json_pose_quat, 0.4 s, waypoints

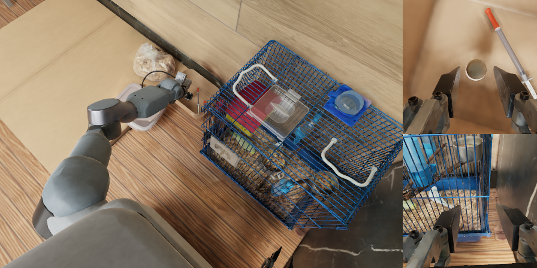R 249 -252 359, 91 0 -42, 0 -100 0, 40. L 594 501 50, 45 13 -88, 27 -96 0, 37. Camera 133 -1 1197, 27 24 -93, 66 -75 0
{"right": {"position": [0.249, -0.252, 0.359], "rotation": [0.001, 0.843, -0.002, 0.537], "gripper": 0.040}, "left": {"position": [0.594, 0.501, 0.050], "rotation": [0.031, -0.961, -0.135, -0.240], "gripper": 0.037}}

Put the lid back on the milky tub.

{"left": {"position": [0.591, 0.501, 0.060], "rotation": [0.031, -0.961, -0.135, -0.239], "gripper": 0.042}}
